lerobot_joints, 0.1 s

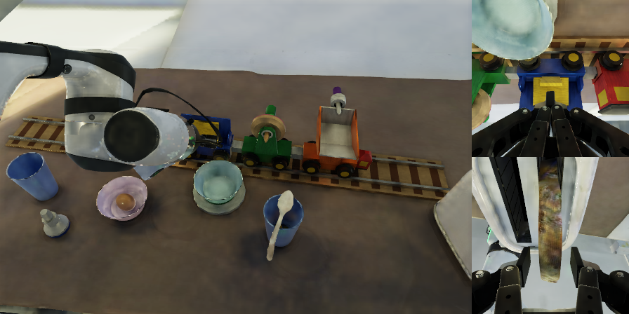R joints -18 -12 8 -125 -10 85 -21, 342 -507 219, -49 -12 -86, 23 -97 0, 44. L joints -33 -5 6 -142 74 168 92, 519 156 134, 67 -6 -74, 9 100 0, 1. Camera 9 2 705, 63 8 -77, 9 -100 -3
{"right_j1.pos": -17.6, "right_j2.pos": -12.0, "right_j3.pos": 7.8, "right_j4.pos": -125.1, "right_j5.pos": -9.7, "right_j6.pos": 84.6, "right_j7.pos": -21.0, "right_grip.pos": 50, "left_j1.pos": -32.8, "left_j2.pos": -5.3, "left_j3.pos": 5.8, "left_j4.pos": -142.0, "left_j5.pos": 74.0, "left_j6.pos": 168.0, "left_j7.pos": 92.5, "left_grip.pos": 1}

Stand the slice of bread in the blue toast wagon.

{"right_j1.pos": -17.6, "right_j2.pos": -12.0, "right_j3.pos": 7.8, "right_j4.pos": -125.1, "right_j5.pos": -9.7, "right_j6.pos": 84.6, "right_j7.pos": -21.0, "right_grip.pos": 47, "left_j1.pos": -32.8, "left_j2.pos": -5.3, "left_j3.pos": 5.8, "left_j4.pos": -142.0, "left_j5.pos": 74.0, "left_j6.pos": 168.0, "left_j7.pos": 92.5, "left_grip.pos": 0}
